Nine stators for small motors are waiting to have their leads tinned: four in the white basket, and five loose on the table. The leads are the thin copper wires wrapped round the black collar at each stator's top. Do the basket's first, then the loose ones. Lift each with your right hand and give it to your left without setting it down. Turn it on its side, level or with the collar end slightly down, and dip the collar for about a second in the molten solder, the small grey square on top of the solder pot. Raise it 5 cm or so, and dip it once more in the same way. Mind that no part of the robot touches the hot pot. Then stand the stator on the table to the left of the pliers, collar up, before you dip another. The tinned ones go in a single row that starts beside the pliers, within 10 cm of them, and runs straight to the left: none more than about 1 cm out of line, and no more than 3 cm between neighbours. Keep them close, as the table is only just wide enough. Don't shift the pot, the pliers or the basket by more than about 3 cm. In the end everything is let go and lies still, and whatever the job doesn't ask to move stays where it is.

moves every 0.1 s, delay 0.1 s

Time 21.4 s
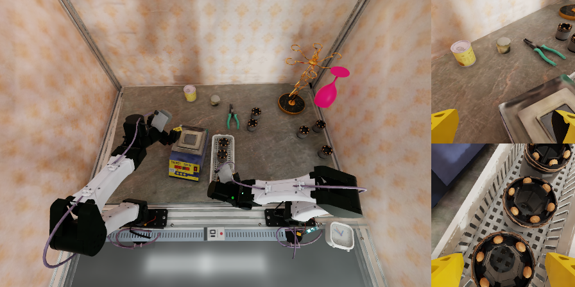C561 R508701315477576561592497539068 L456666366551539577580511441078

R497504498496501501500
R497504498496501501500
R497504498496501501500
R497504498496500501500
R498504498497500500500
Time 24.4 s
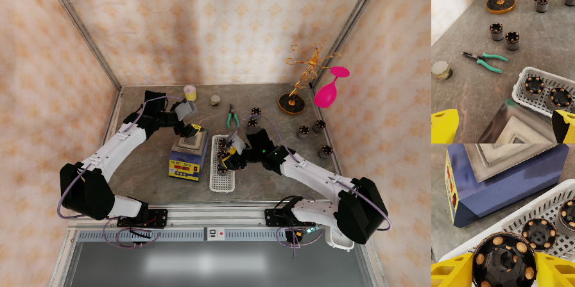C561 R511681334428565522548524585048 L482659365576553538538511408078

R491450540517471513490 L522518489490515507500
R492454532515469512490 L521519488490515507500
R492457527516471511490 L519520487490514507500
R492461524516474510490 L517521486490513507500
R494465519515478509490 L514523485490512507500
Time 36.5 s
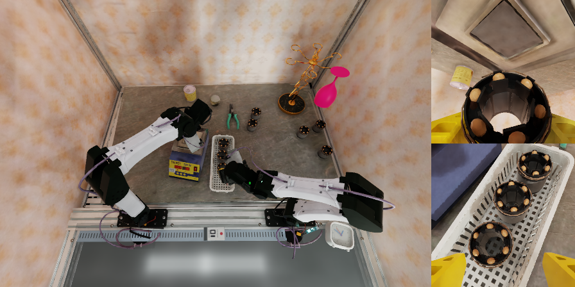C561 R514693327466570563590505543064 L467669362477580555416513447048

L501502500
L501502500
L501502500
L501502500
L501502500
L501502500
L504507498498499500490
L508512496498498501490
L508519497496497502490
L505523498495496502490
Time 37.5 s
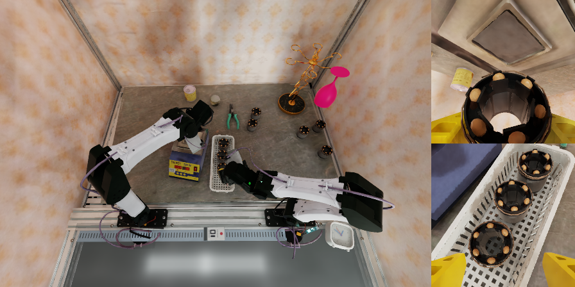C561 R514693326466570563590505543064 L469671362477581554416512447048

R494505502498501498500 L500525500495495503490
R489510505497502496500 L499525501495494503490
R484512507496502495500 L498519500496495502490
R479505510497503497500 L498512500497497502490
R480501509498503499500 L498506499
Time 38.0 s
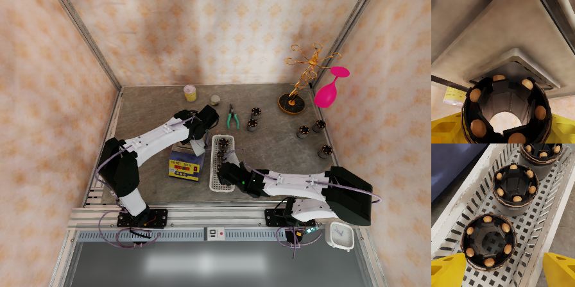C561 R512699327472575560591501541064 L470679362472583549418506443048

R487506507497503498500 L498505499
R492505505498502498500 L498505499
R495506504497502498500 L498505499
R497505503498502498500 L499504499
R499504501498501498500 L499504499
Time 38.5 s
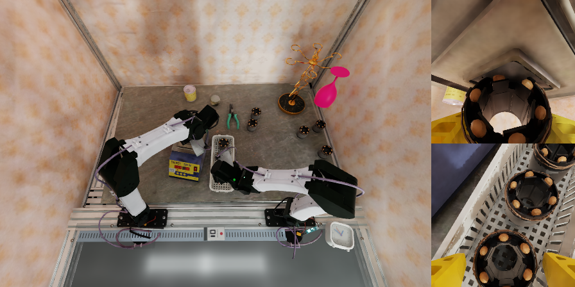C561 R507701329474576560592500539064 L470679362472583549418507443048

R501503500497501498500 L499504499
R502503500497501498500 L499503499499499500490
R502503500497501498500 L499488499502502498490
R502503500497501498500 L499473498505505496490
R502503499497501498500 L499472498505505496490
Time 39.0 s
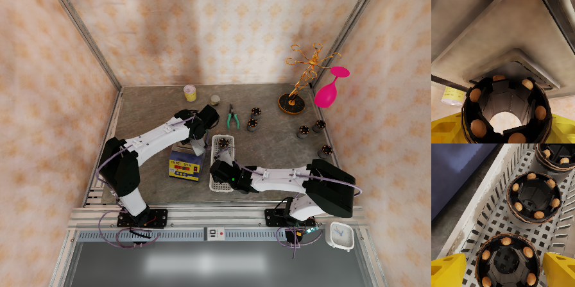C561 R507701330475576560592500539064 L470679362472583549418506442048

R502503498 L499458498508507494490
R502502497 L499445497511508492490
R502502498 L500444497512508492490
R502502498 L501450498511507493490
R502502498 L501460499509506494490
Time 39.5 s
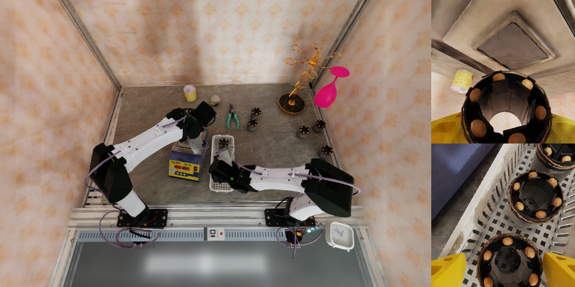C561 R507702329476577559592500538064 L470670361478580555417513446048

R502502499 L500485499503502497490
R501501499 L500504499499499500490
R501501499500500500460 L499519499496497502490
R501501499500500500460 L499534500493495504490
R499500499500499501460 L499527499494496503490
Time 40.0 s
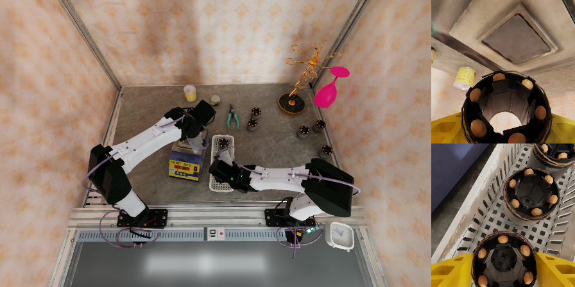C561 R508702329477578559593499538049 L470671362477581554417513446048

R499500500500499501460 L498522498495497502490
R499500500500499501460 L498516497497497501490
L498512497498498501490
L498510497
L498505496
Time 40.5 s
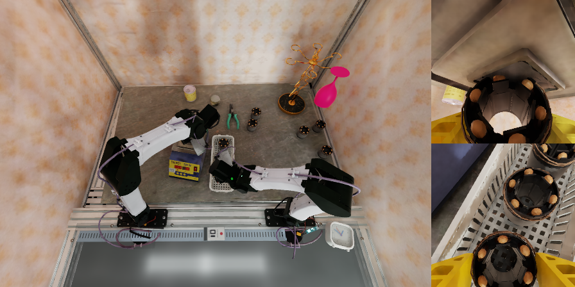C561 R508702329477578559593499537050 L470679363472582549419507442048

L498505496
L498504496
L497504497
L497503497
L497503496499501501490
L501494492498504497490
L504485488497506493490
L508477495497505486490
L513469501496503478490
L516467510495499474490
L517466518496496473490
L519473519494495472490
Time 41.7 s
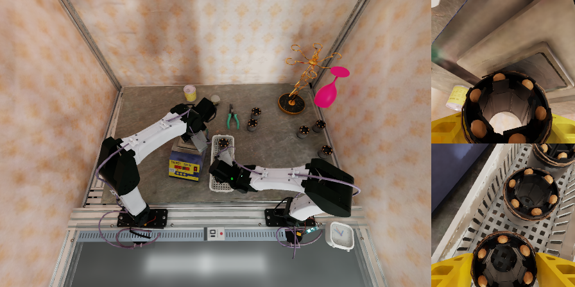C561 R508702329477578559593499537050 L473676364485588544422517440048

L521485517490495473490
L522493515487495473490
L524493514487495472490
R499494499502498502490 L526488515489494470490
R499487498503497504490 L528485516490494469490
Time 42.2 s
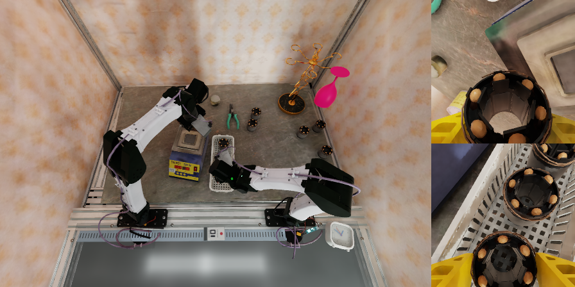C561 R508702329477578559593499537050 L478673374506594534436529429048

R500478498505496506490 L529484517490494468490
R500469498507495508490 L529484518489495468490
R496456496509492512490 L530484519489495467490
R489445496511489517490 L531483520490495467490
R489438503513485520490 L533483520490495466490
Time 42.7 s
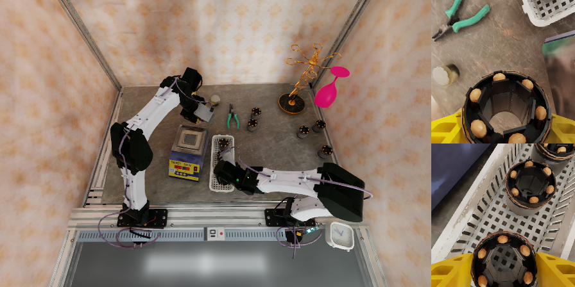C561 R509698326470578555590504543050 L484674383530593524455535418048

R492437509514483520490 L535481522492495465490
R499446519514479517490 L536479526493495464490
R503451528515477515490 L537477530495495463490
R503455531515473514490 L538474535496495462490
R500455529517469514490 L539473536497496462490
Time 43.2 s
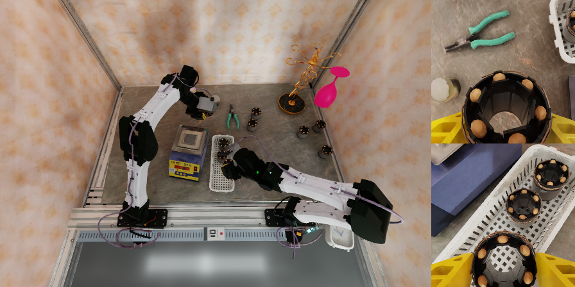C561 R515688329451572549580514558050 L491678391552584515477531408048

R497453527518466514490 L539472537498496462490
R496450527519464515490 L538471537498497462490
R495449525518463516490 L538469536499497461490
R495449524517462516490 L537467537500497460490
R497451520516463515490 L531477530498498466490
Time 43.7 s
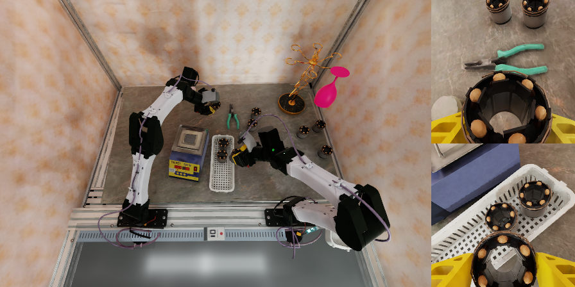C561 R524684340433566533559522578050 L501683403573567516500523403048

R501455518514465514490 L525490522496499471490
R498462510514472512490 L518491512498502478490
R500466513515475510490 L510499503497503485490
R503468517516477508490 L505504497496505490490
R504468523516480507490 L504504495497505492490
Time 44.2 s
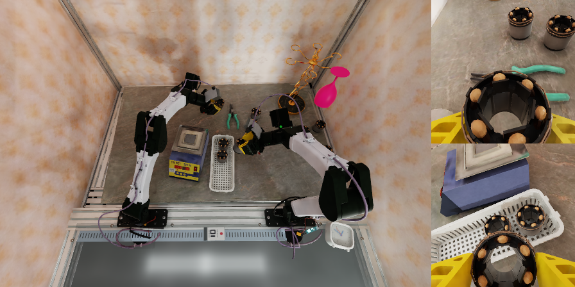C561 R528677348420559514532523592050 L506691410581555517513511401048

R507468522515480508490 L503510494497506492490
R506470513512479508490 L503510493497506493490
R504472508509479509490 L504508494497506492490
R501476501507483508490 L504502495498506492490
R499478500507487508490 L504497495499506491490
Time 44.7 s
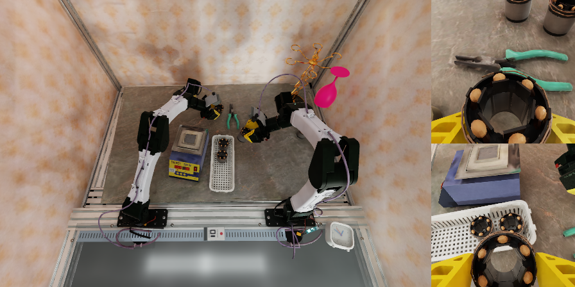C561 R533672358417556503514515598050 L505701408580559513513504401048

R497478502508490508490 L504493495500505491490
R497479507509492508490 L504490496500505491490
R498479509509494507490 L504490496500505491490
R498480509509494507490 L505489497501505491490
R497480509509495507490 L505490497501505491490
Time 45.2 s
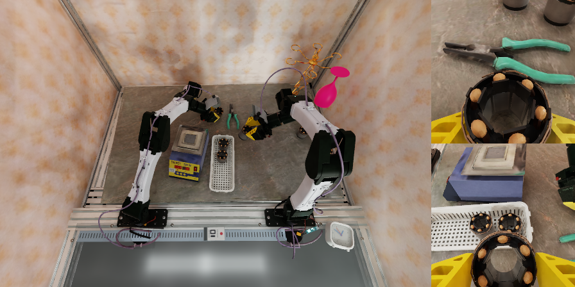C561 R534671360417555498504510599050 L505706407579560511513501401048

R497481510508495507490 L505491497501506491490
R497482508507496507490 L505491497501506491490
R496482506506497507490 L505490497501506491490
R496482503505497507490 L505485498502505490490
R495482502504498507490 L505482498503505490490
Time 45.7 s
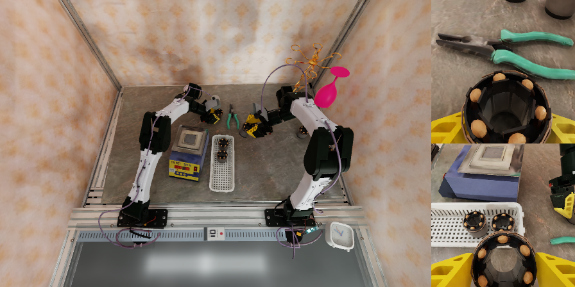C561 R535671362417556498501505600050 L505708407579561510514499401048

R495482502504498507490 L506482498503506490490
R495482502504498507490 L506481498503506490490
R496484502503498506490 L506482498503505491490
R497488501502499505490 L506483498503505492490
R498495500500500503490 L506485498502504493490
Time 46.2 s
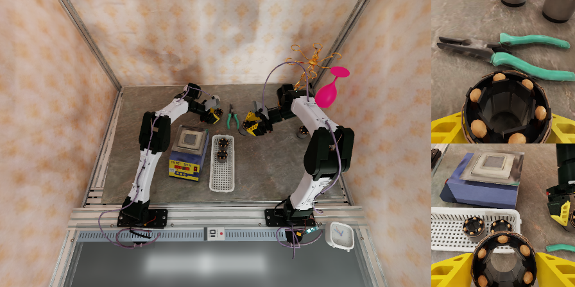C561 R534667363415552498499502600050 L505708407581558509512498401048

L505486499502503495490
L503489499502502497490
L502491500
L501493501
L500494501
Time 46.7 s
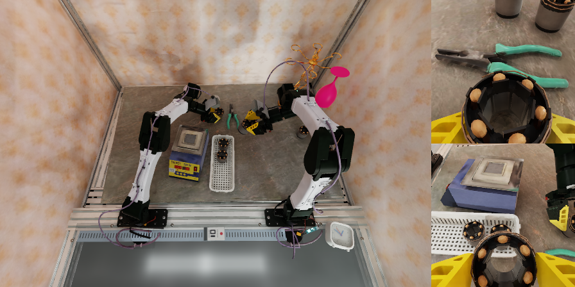C561 R533666363413550498499501600050 L506706406584554507509498400048

L500494501
L500494501
L500494501
L500495501
L500495501
L500495501
L500495501
L500495501
L500495501
L500495501
